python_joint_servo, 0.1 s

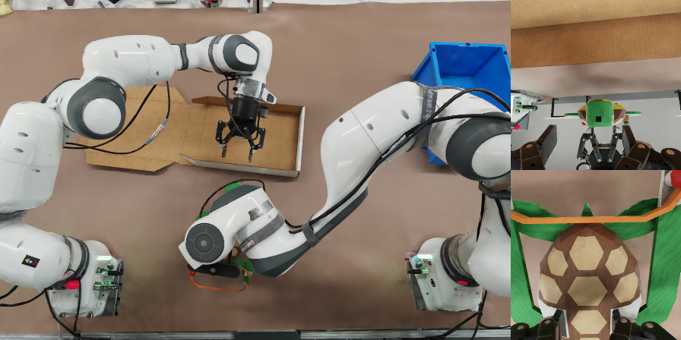R joints 35 44 62 -104 -61 110 -49, 82 100 121, 26 -3 -97, 14 99 0, 47. L joints -21 62 -37 -66 -5 69 -42, 282 75 138, -90 18 -40, -20 -98 0, 71. Camera -96 21 1036, 36 0 -93, -1 -100 0
right.servo_j([0.618, 0.773, 1.084, -1.813, -1.057, 1.922, -0.859])
right.gripper.move(0.047)
left.servo_j([-0.365, 1.084, -0.642, -1.145, -0.081, 1.201, -0.739])
left.gripper.move(0.071)

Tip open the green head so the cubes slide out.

right.servo_j([0.617, 0.774, 1.083, -1.820, -1.059, 1.926, -0.855])
right.gripper.move(0.006)
left.servo_j([-0.326, 1.078, -0.648, -1.207, -0.155, 1.226, -0.779])
left.gripper.move(0.072)
